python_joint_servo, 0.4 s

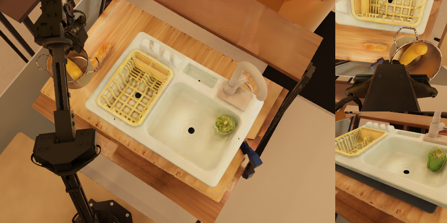R joints 41 28 -44 -1 104 122, 314 263 201, 0 1 -100, -99 -14 0, 7. Camera 126 -110 854, 25 17 -95, 55 -83 0
arm.servo_j([0.709, 0.490, -0.768, -0.017, 1.814, 2.121])
arm.gripper.move(0.007)

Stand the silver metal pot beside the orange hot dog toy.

arm.servo_j([0.794, 0.565, -0.790, -0.015, 1.763, 2.266])
arm.gripper.move(0.000)
